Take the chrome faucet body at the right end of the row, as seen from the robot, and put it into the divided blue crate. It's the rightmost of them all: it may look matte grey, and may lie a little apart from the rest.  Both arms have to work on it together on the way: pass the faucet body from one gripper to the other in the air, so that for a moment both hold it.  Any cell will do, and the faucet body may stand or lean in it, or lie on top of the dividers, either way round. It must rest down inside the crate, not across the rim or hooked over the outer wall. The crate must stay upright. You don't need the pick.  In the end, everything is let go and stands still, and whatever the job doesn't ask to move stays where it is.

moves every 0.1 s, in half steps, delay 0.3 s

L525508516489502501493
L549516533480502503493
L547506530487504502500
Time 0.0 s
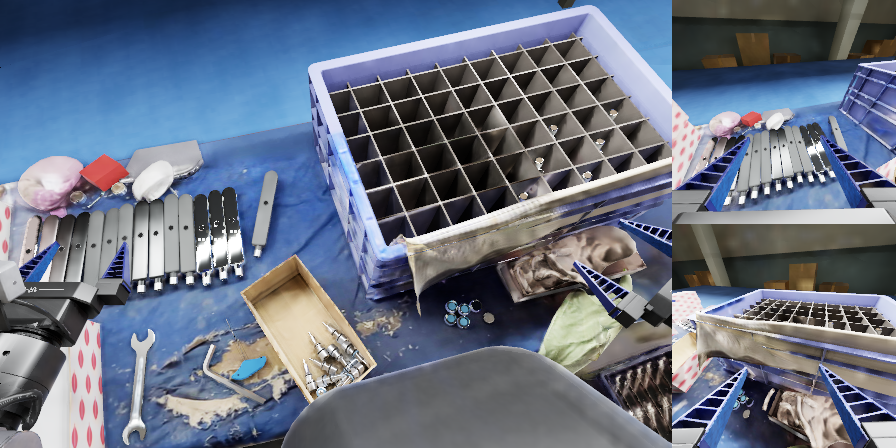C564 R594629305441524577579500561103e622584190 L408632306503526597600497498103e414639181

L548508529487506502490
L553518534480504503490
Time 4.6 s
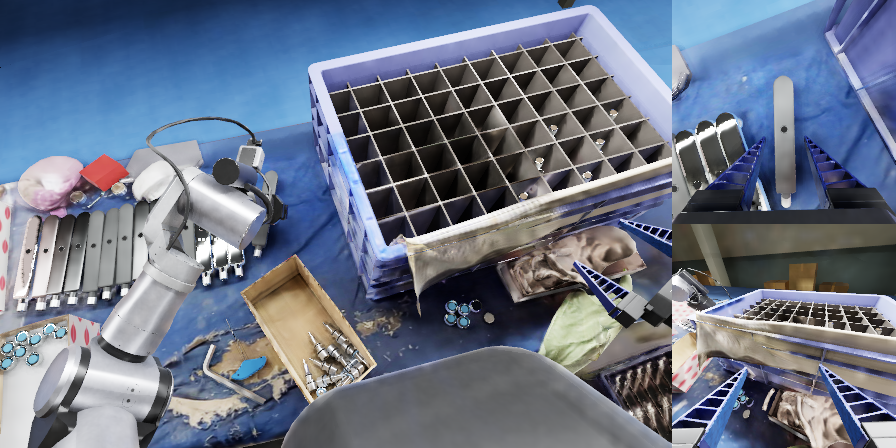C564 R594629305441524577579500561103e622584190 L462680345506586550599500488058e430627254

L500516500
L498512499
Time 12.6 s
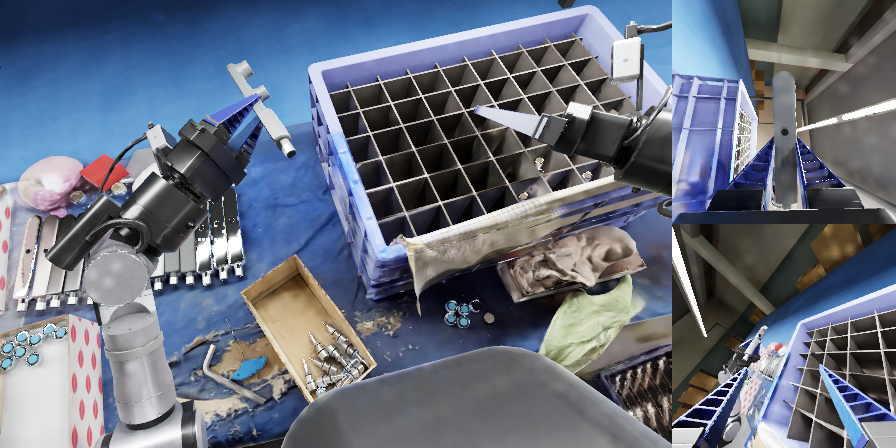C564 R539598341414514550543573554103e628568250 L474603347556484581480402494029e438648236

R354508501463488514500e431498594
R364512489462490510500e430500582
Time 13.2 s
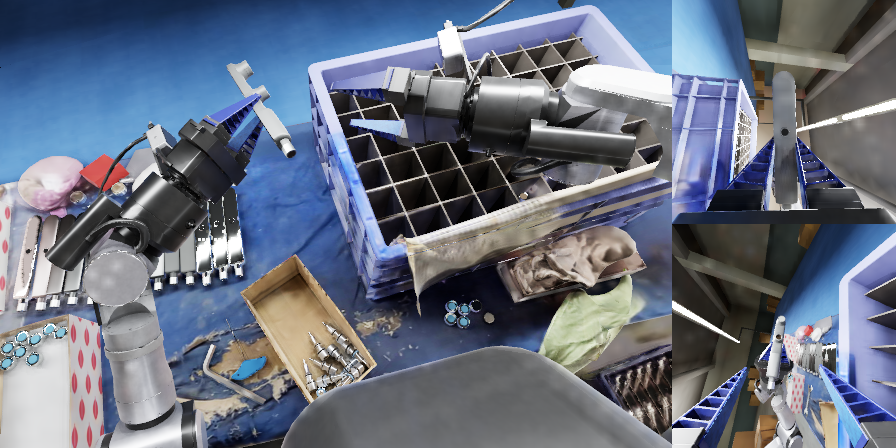C564 R494601341406516531523595521103e609568280 L474603347556484581480402494029e438648236

R444506484485496500500e464500523
R469502491492498500500e480500511
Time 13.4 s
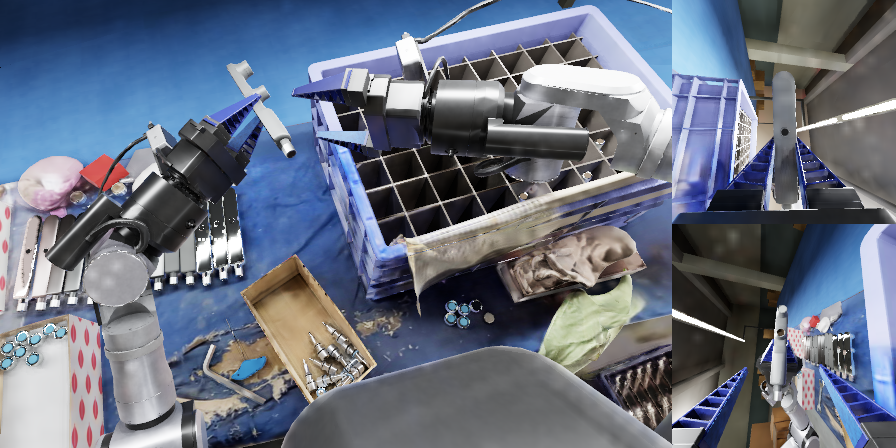C564 R484603338405518526521597512103e602568285 L474603347556484581480402494029e438648236

R490498499e493498504
hold
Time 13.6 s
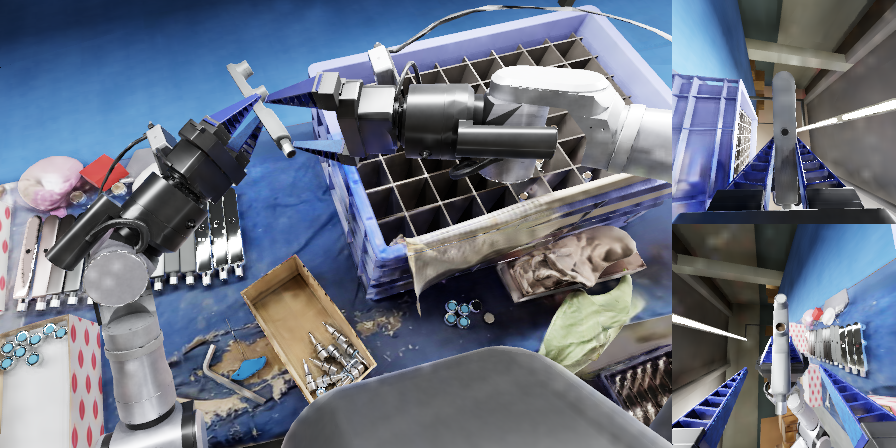C564 R478604336405519523521598506103e598569287 L474603347556484581480402494029e438648236

hold
hold
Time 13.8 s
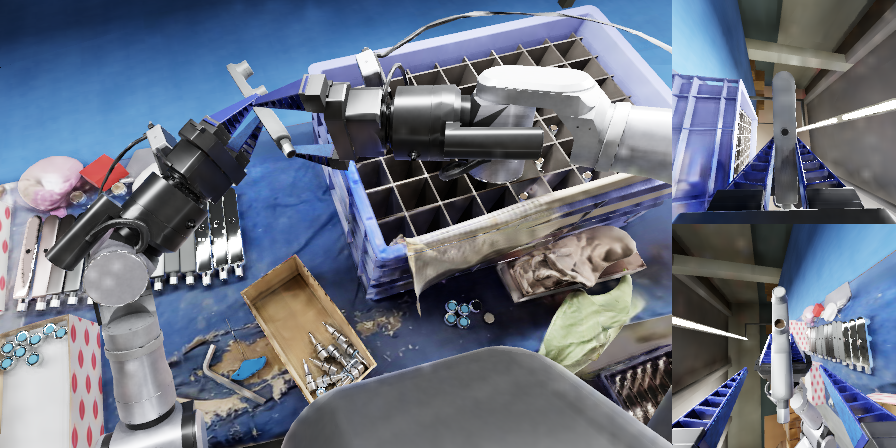C564 R476604335404519522521598505103e597569288 L474603347556484581480402494029e438648236

hold
R499500502500502500460
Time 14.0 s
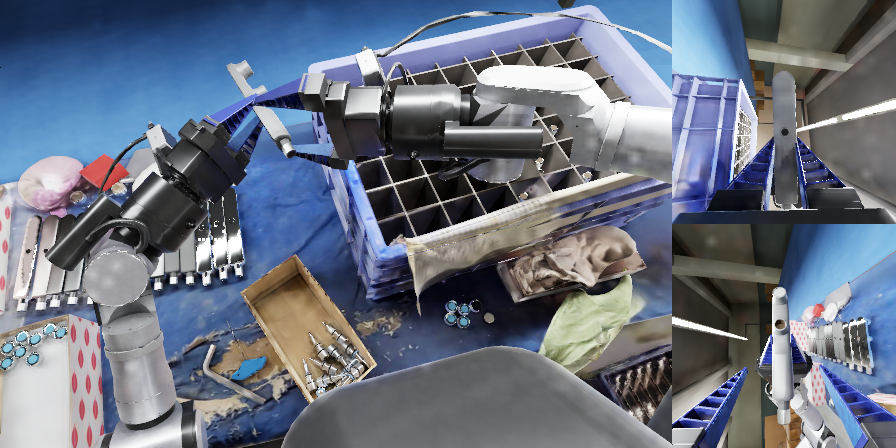C564 R476604336405519523521598505103e597568288 L474603347556484581480402494029e438648236

R500500500500502500460
R501500498500500500460
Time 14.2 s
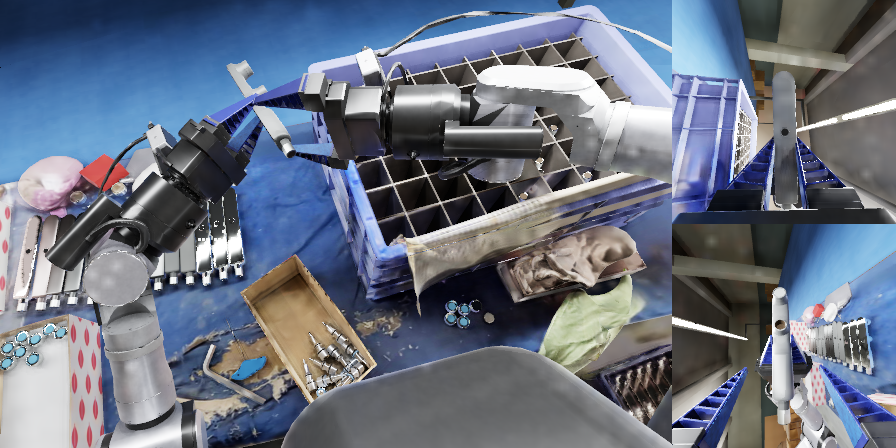C564 R476604336405519523521598505103e597568288 L474603347556484581480402494029e438648236

R500500500500500500460
R500500500500500500460
